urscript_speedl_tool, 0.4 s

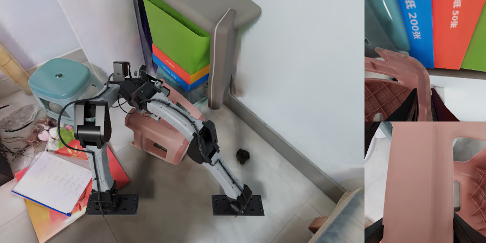R -103 710 514, 14 84 53, 85 17 -50, 55. L -94 691 643, 95 20 23, 20 -98 5, 16. Camera 1014, 1 85 53, 100 -2 0

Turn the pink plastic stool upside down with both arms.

speedl(in_tool([0.020, 0.014, -0.030, 0.11, -0.05, 0.04]), a=5) # right
rq_move(219) # right
speedl(in_tool([-0.004, 0.038, 0.001, 0.14, 0.06, 0.07]), a=5) # left
rq_move(255) # left
